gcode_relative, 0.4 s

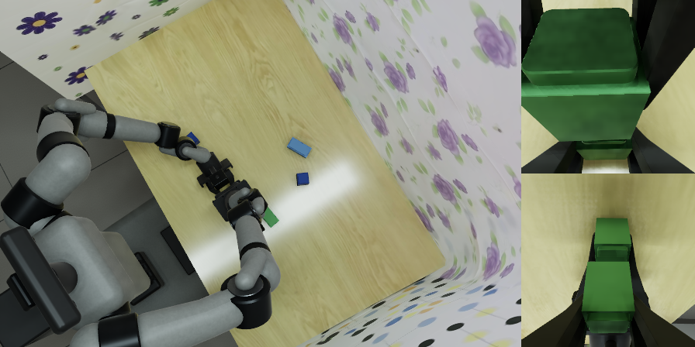R 316 5 88, -1 36 -93, -100 -1 1, 31. L 312 6 18, -1 -89 -46, -100 1 0, 31. Camera 321 -143 1512, 6 10 -99, 82 -57 0

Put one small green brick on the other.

T1 G91 G1 X-2.7 Y0.4 Z-5.4 A0.0 B0.0 C0.0 S18.7
T2 G91 G1 X0.0 Y0.0 Z0.0 A0.0 B0.0 C0.0 S19.4
